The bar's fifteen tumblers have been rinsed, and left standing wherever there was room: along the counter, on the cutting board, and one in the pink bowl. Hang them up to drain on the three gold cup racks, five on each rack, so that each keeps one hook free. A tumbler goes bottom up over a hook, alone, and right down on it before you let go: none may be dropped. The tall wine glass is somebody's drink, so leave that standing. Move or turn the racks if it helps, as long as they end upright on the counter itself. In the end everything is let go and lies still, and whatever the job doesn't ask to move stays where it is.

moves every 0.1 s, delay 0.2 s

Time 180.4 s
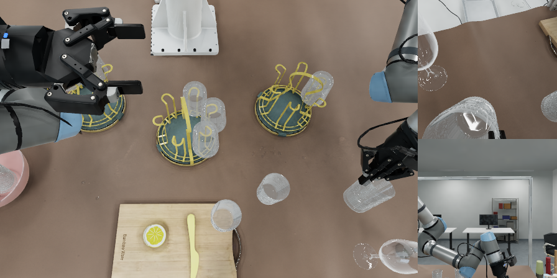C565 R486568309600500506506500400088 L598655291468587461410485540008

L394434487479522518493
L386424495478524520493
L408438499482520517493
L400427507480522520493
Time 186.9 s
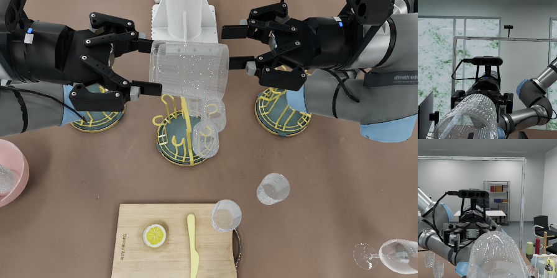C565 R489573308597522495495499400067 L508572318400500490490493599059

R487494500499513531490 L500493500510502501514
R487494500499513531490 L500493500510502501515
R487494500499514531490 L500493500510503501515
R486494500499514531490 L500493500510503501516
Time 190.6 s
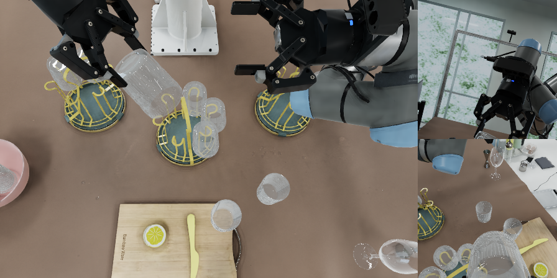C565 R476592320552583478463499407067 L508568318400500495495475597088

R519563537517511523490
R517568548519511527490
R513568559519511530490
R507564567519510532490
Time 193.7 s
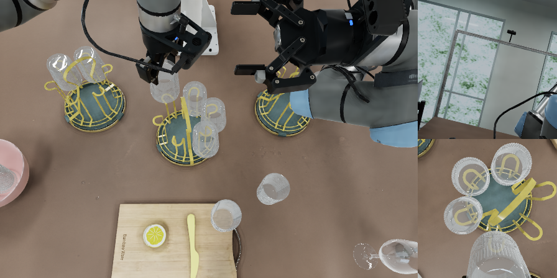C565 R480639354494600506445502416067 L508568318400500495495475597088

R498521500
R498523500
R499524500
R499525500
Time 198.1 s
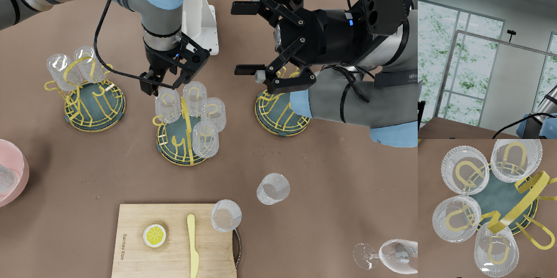C565 R480649355493600506445502417079 L508568318400500495495475597088

hold
hold
hold
hold
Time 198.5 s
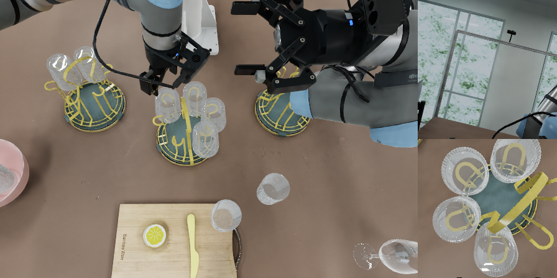C565 R480648354493600506445502417079 L508568318400500495495475597088

hold
R495503496500502500500
R482508483499508501500
R460516464499517501500
R432526443498528501500
R402532424497539501500
R416527436497534501500
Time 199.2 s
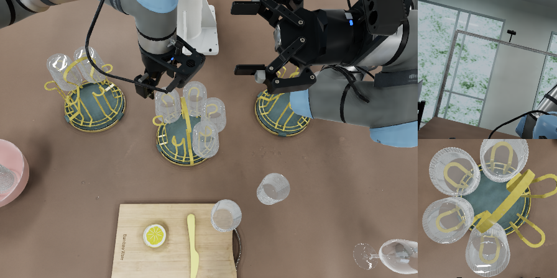C565 R472651347494600506435500424079 L508568318400500495495475597088

R393528428496540500500
R371527424496547499500
R391521439497538499500
R367520437496545498500
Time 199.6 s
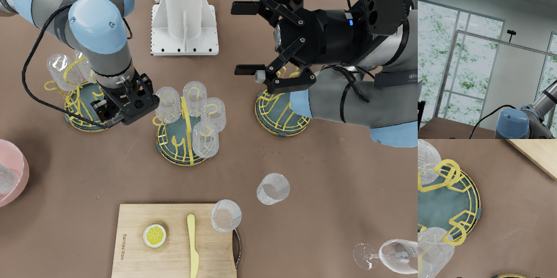C565 R451657331495600505416499445079 L508568318400500495495475597088

R399514456497534499500
R375513455497541498500
R404509468498531498500
R379508468498538497500
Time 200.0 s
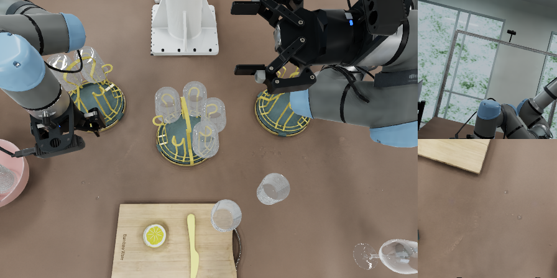C565 R423661317498600503403499476079 L508568318400500495495475597088

R362506473497543496500
R386504480498536497500
R378502486498538496500
R383501494498537496500
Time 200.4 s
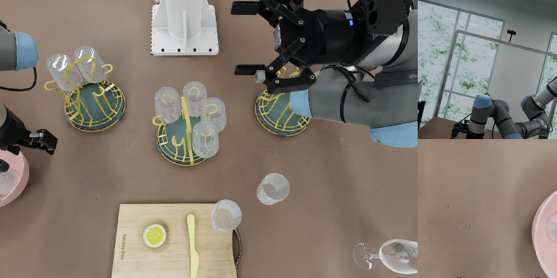C565 R394663308501600501400501508079 L508568318400500495495475597088

R390500499498534496500
R411500502498528496500
R439500503499519497500
R463501503499511498500
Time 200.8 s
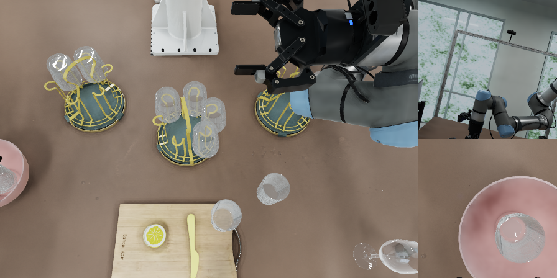C565 R368663306504600498407505536079 L508568318400500495495475597088

R480501502500506499500
R490502501
R495502501
R497502501
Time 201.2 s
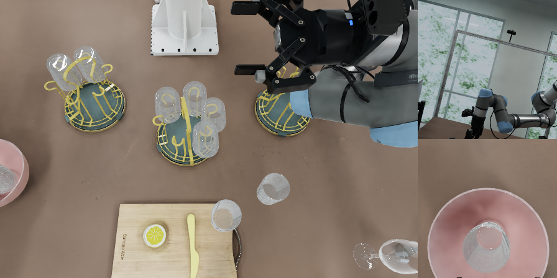C565 R359663307506600497411507545079 L508568318400500495495475597088

R498501501
hold
hold
hold
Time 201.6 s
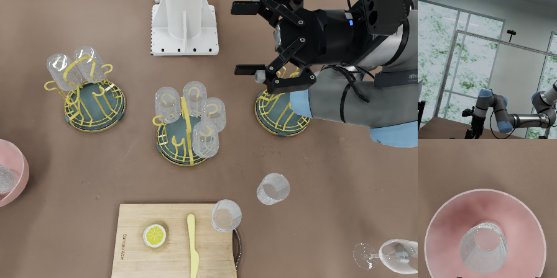C565 R358663307506600497411507545079 L508568318400500495495475597088

hold
R499506499500500500466
R497511498500500500466
R496517497500500500466
R495521497
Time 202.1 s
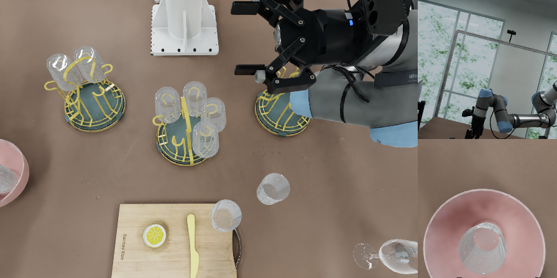C565 R358663307506600497411507546079 L508568318400500495495475597088

R495522497500499500476
R495523497500499500484
R495524497500499500492
R495524497500500500492
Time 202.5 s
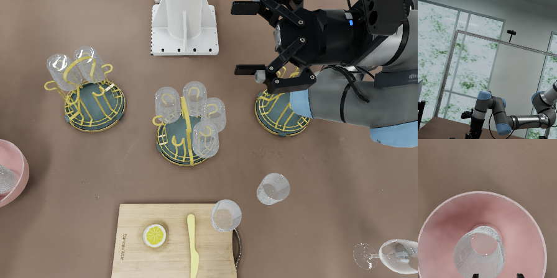C565 R356669306506600497411507545045 L508568318400500495495475597088

R495524497500500500492
R496523497
R498524498
R499524498
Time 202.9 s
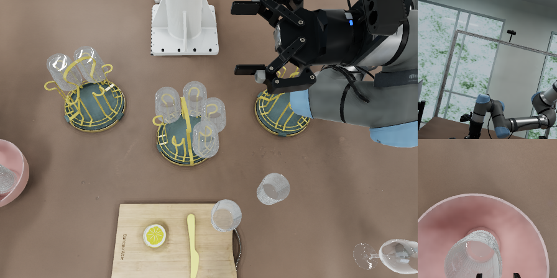C565 R355674305506600497411506546037 L508568318400500495495475597088

R500525499
R501525499
R502521500
R502518500
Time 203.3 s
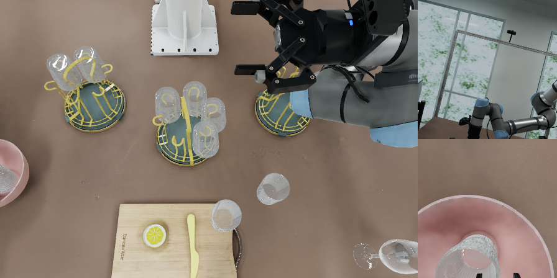C565 R354680305506600497411506546037 L508568318400500495495475597088

R502516500
R502513500500499500463
R502511500500499500463
R502507500500499500463
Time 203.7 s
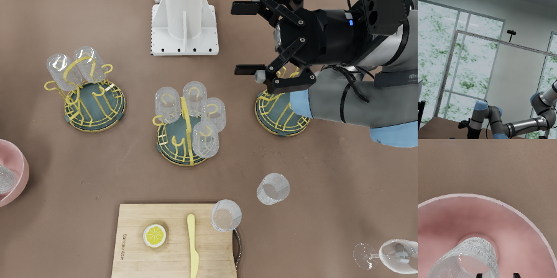C565 R354684305506600497411506546037 L508568318400500495495475597088

R503504500
R503501499500500500474
R502499500500500500489
R501493500500500500493
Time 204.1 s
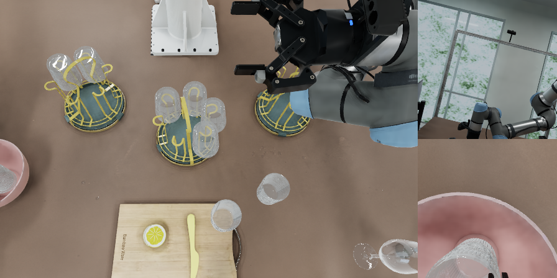C565 R354685305506600497411507545008 L508568318400500495495475597088

R501487500500500500493
R502482500500500500493
R501477499
R501476499
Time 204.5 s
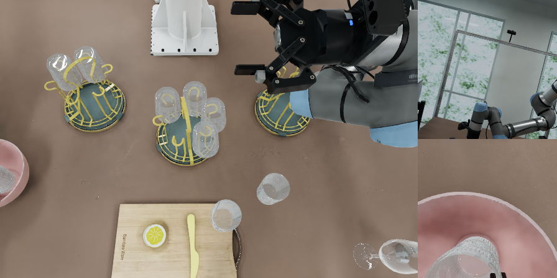C565 R354683305506600498411506546008 L508568318400500495495475597088

R501475499
R501477500
R501477500
R501477500
